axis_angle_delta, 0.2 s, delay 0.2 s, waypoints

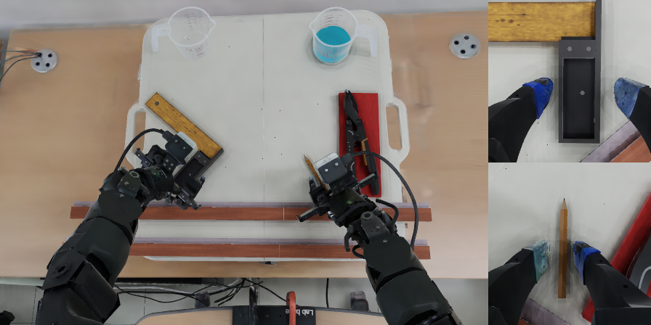R 351 -88 17, 65 37 -67, 50 -87 1, 19. L 362 166 23, 40 -38 -83, -67 -74 2, 55. Camera 134 -7 887, 27 7 -96, 1 -100 -7

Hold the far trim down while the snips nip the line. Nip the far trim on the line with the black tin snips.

right position: -0.3 0.0 -0.1; rotation: 0.02 0.87 0.49 0.9; gripper: 2.0
left position: -0.1 0.1 0.0; rotation: 0.21 0.67 0.71 0.8; gripper: 5.6
